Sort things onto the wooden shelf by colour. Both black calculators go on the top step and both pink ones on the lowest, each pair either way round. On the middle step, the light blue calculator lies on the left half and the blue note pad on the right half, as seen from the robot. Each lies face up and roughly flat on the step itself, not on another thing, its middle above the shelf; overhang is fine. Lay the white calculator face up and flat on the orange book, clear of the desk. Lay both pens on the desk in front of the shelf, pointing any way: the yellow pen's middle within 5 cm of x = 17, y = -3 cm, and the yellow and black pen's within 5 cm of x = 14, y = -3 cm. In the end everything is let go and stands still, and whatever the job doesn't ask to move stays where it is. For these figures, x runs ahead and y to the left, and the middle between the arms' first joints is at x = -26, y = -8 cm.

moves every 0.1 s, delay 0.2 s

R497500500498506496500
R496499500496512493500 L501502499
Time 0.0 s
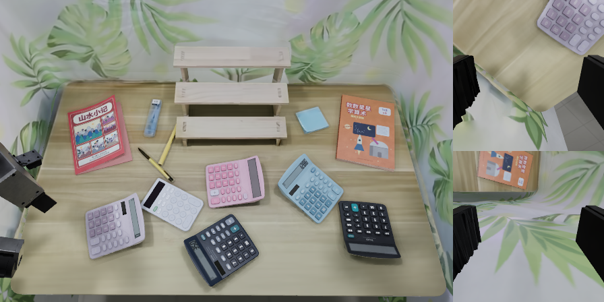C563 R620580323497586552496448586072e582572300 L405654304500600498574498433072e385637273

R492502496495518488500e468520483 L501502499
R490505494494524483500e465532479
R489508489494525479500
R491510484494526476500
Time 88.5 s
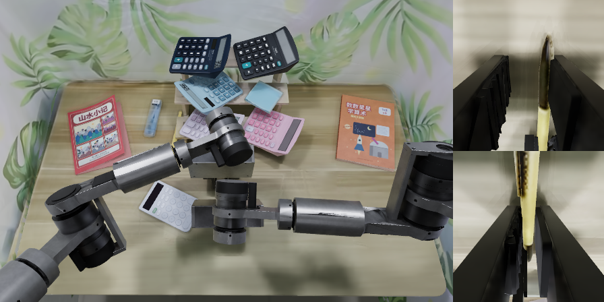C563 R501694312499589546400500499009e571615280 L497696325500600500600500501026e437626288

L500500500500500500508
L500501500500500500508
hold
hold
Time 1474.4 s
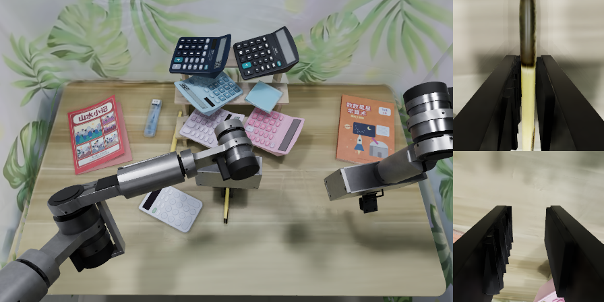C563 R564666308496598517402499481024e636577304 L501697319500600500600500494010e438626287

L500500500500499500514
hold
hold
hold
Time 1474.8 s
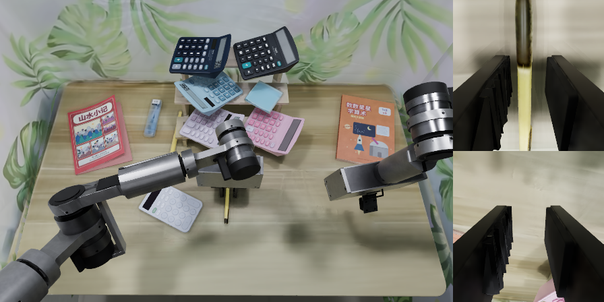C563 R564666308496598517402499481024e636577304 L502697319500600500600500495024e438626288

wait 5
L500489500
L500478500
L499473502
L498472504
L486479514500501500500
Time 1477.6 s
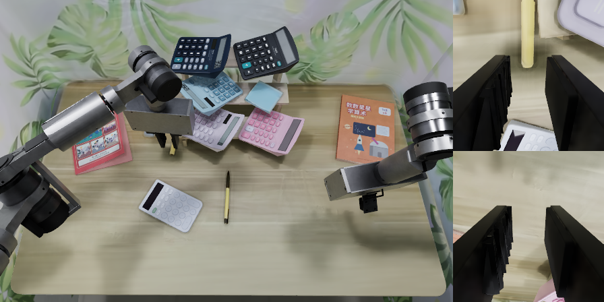C563 R564666308496598517402499481024e636577304 L464685348501600501599500489024e416617296

L500521498
L499514499
L499507500500499500495
L500502499500499500495
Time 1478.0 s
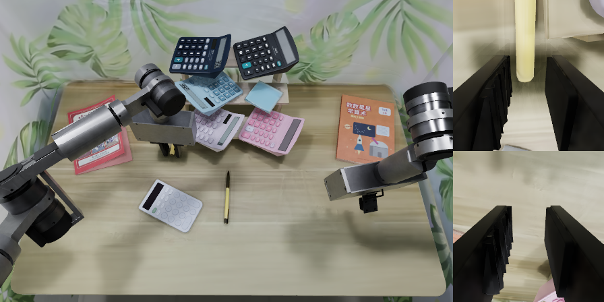C563 R564666308496598517402499481024e636577304 L464695347500600500599500489024e417620294

L500500500500500500493
L500500500500500500493
L500500500500500500494
L500500500500500500495
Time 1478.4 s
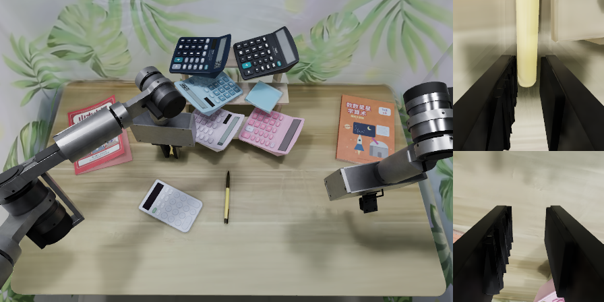C563 R564666308496598517402499481024e636577304 L464696347500600500599500490015e417621294

hold
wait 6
L496496493500500500495
L492491486500500500495
L488486474500500500495
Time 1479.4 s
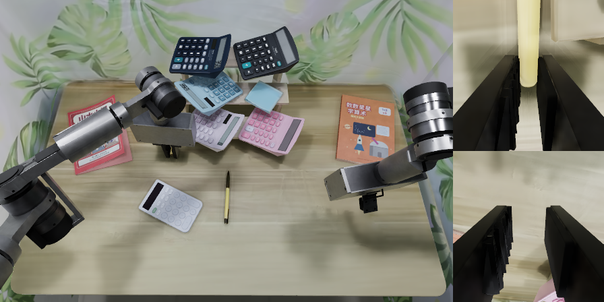C563 R564666308496598517402499481024e636577304 L464696347500600501599500489011e416621293

L486482465500499500495
L492475464497488496495
L498469464494478493507
L510470468494479494500
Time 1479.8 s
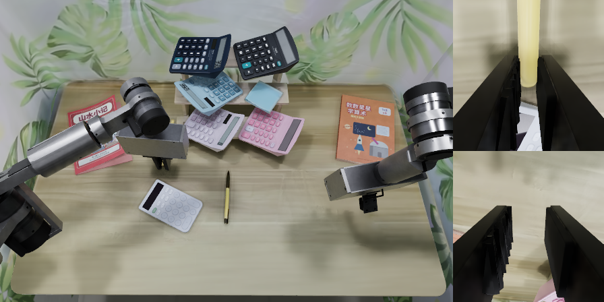C563 R564666308496598517402499481024e636577304 L460689334501600499600499494011e406624290

L520474471495482496500
L536479468498489499500
L547483464500495501500
L553488464501500502500e549507499
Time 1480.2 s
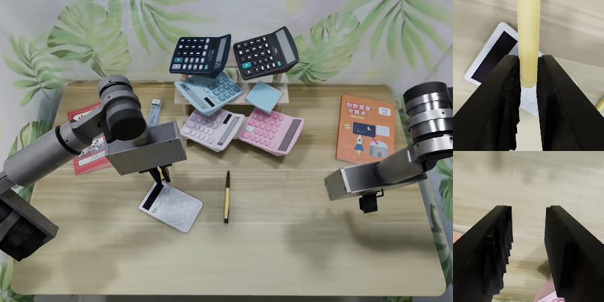C563 R564666308496598517402499481024e636577304 L465677320508599493597493525011e405627288

L555492465502503503500e555505497
L558496467503504504500
L559498471503504504500
L553504486503502503500
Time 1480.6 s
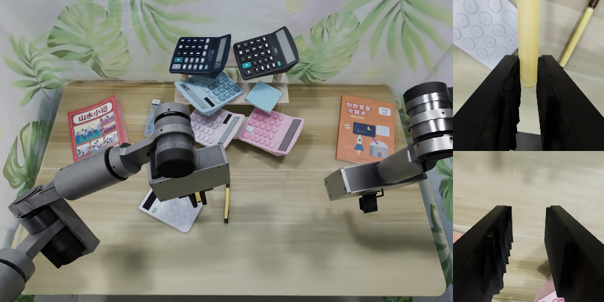C563 R564666308496598517402499481024e636577304 L488673304505600495597497526011e424628288

L547510500503501503500
L535517516502499502500
L526523529502498500500
L515523524
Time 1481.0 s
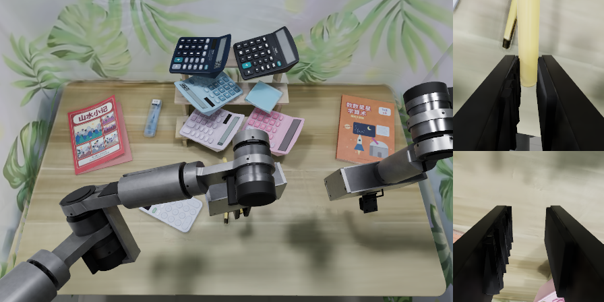C563 R564666308496598517402499481024e636577304 L510676301500600498597500524011e445624287

L508521513500498501500e507491502
L503511506e502493504
L499501502
hold
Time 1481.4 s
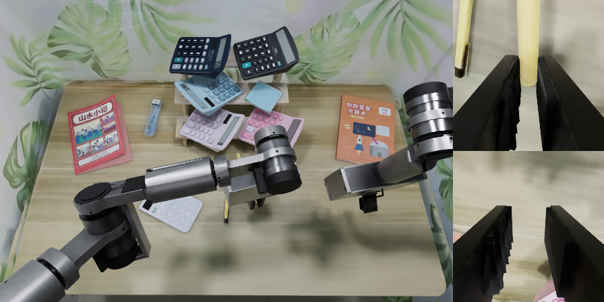C563 R564666308496598517402499481024e636577304 L517685309500600499596500526011e451620286

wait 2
L500509501
L499518501
L498520500
L499521499
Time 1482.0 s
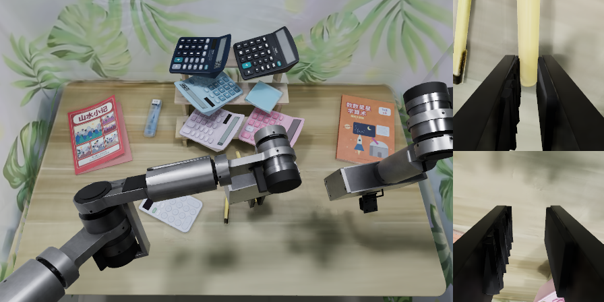C563 R564666308496598517402499481024e636577304 L517687310500600500596500527011e451620286

L499518499e496501501
L499513499e496498503
L499506501501500500515
L499502501501500500515
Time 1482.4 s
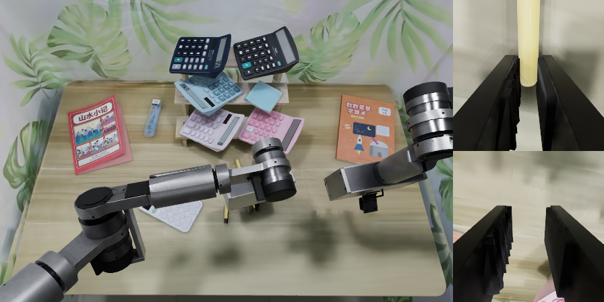C563 R564666308496598517402499481024e636577304 L517696309500600500597500526011e450622285

hold
hold
hold
hold
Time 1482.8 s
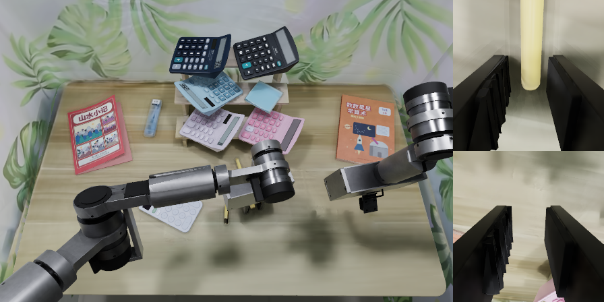C563 R564666308496598517402499481024e636577304 L516696310500600501596500526026e449622286

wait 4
L500489500
L500478500
L499475501500499499500
L499474501
L484483504500494499500
L471492506500490499500e467503511
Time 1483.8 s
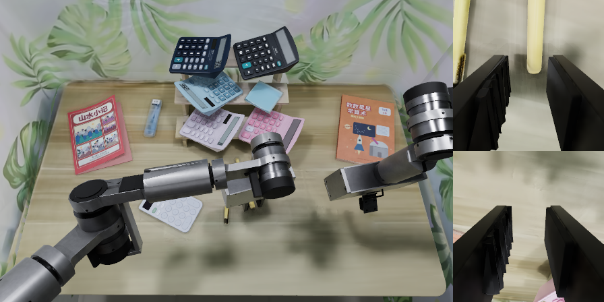C563 R564666308496598517402499481024e636577304 L515689310500600501596500527026e447620288

L456499509500486498500e453510509
L444501512500482497500
L440501511498481497507
L439501511498481498507
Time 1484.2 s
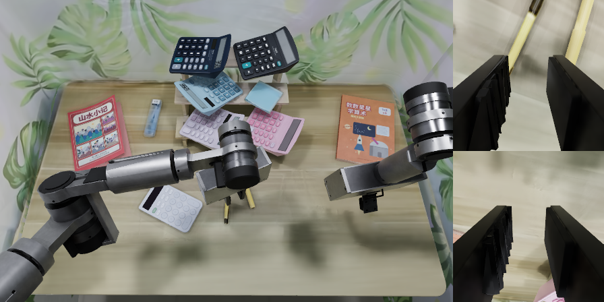C563 R564666308496598517402499481024e636577304 L501684312503600501590497543026e433622291

L439500511498481498505
L439498511497481497500
L439497511496481497505
L438496511496481498505e457506482
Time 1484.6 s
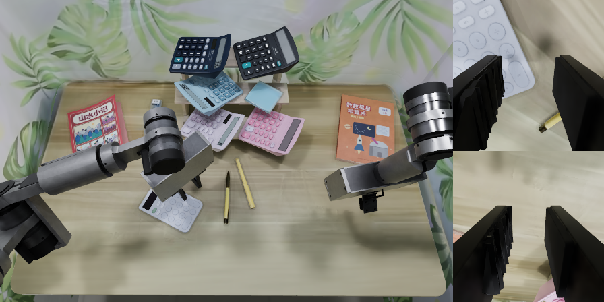C563 R564666308496598517402499481024e636577304 L475684317507600500573495568035e408627289

L445497510496483499500e466505483
L453498508496484499500
L469505505498490499500
L484512503499495499500
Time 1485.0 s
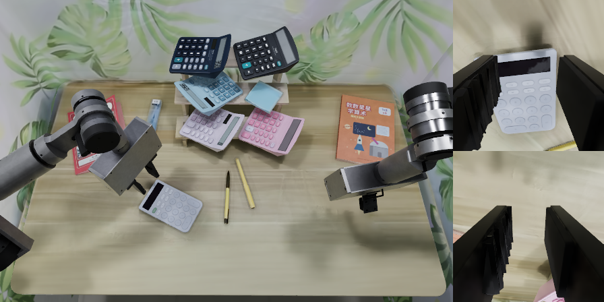C563 R564666308496598517402499481024e636577304 L450682321510599496553498585040e391629282

L493508500499497500500
L498502499
hold
hold
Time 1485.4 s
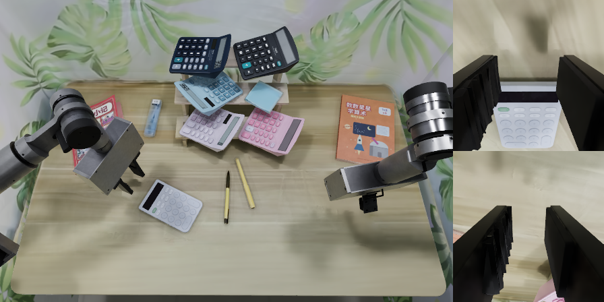C563 R564666308496598517402499481024e636577304 L443686322511599494545500589040e385629279

L501509500
L503518499500501501500
L503521497
L503523497
L507515495
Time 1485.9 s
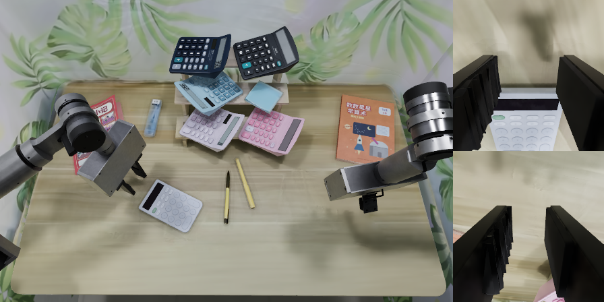C563 R564666308496598517402499481024e636577304 L444690323511599495545499589040e386630279

L511506493
L515502494500503500500
L517500495500506500500
L523499494500510500500
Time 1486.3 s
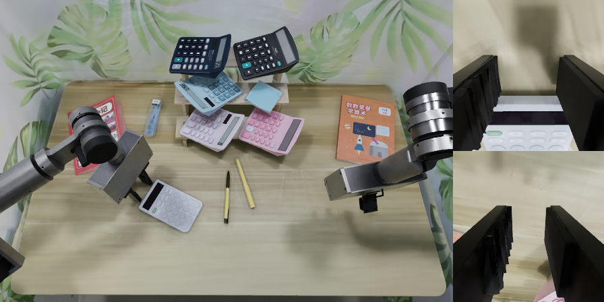C563 R564666308496598517402499481024e636577304 L447696320510599494546500589040e388633277

L528500493500514500500
L532500490500516499500
L534499488500518499500
L533499485500518500500
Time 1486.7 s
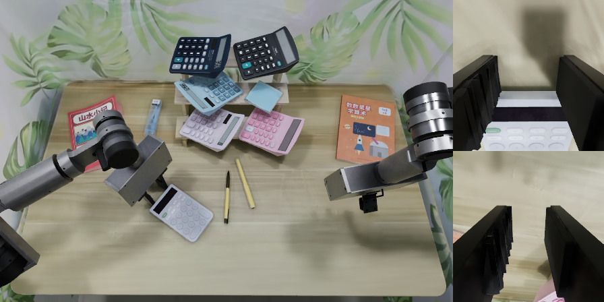C563 R564666308496598517402499481024e636577304 L458696317510599493560500580040e396633280

L532500482500517500500e528505503
L530500478500514500500e525507499
L528500475500511500500
L524500473500506500500
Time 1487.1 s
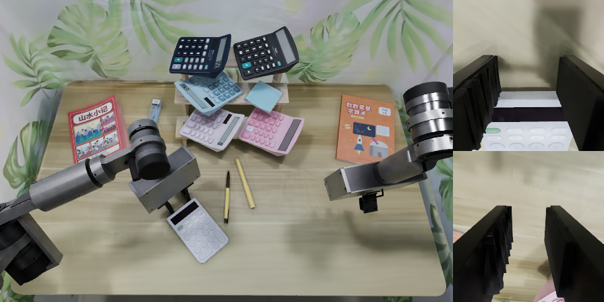C563 R564666308496598517402499481024e636577304 L472696310507599490579500561040e406635282

L521500470
L518500470500499500500
L515500471500496500500
L511500478500495500500
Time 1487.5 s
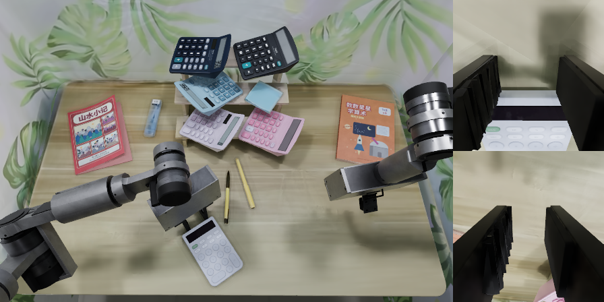C563 R564666308496598517402499481024e636577304 L482695299507599490583500555040e413637281

L508501484500497500500
L504500491
L501500497
hold
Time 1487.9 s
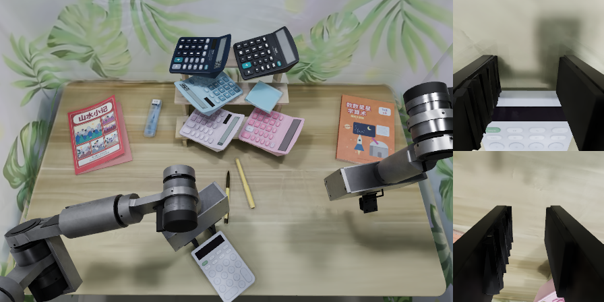C563 R564666308496598517402499481024e636577304 L487695290507599491580500560040e416640278

hold
L504500492499496500500
L507500484499493499500
L510500479500493499500
L512500477500492500500
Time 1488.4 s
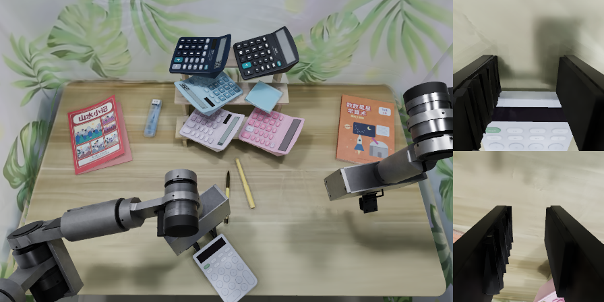C563 R564666308496598517402499481024e636577304 L488696288508599491577500563040e417641276

L511500481500494500500
L509500486500496500500
L504500493
L501500498
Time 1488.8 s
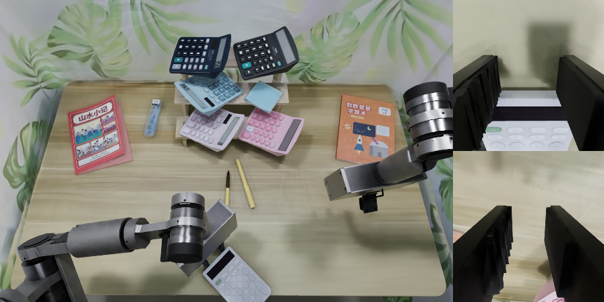C563 R564666308496598517402499481024e636577304 L492696280509599492570500571040e420645273

hold
hold
R495499508505502502500 L497491503
R490499516510505503500 L494482507
R484500526518508506505 L491475511
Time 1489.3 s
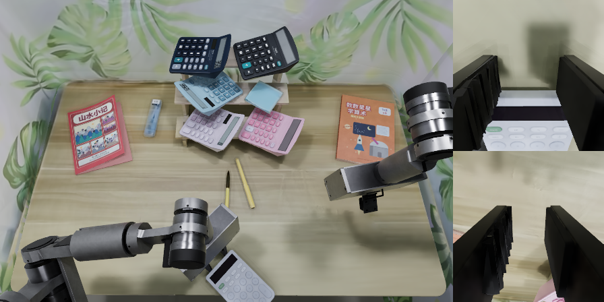C563 R564666309496598519402499482024e635577304 L493695278509599491570500571040e421645272

R479500534524509509505 L488471514
R476500537526509511506 L480479525
R474499538528510513505e468513504 L472487534
R477500527526507514506e468518502 L468490536
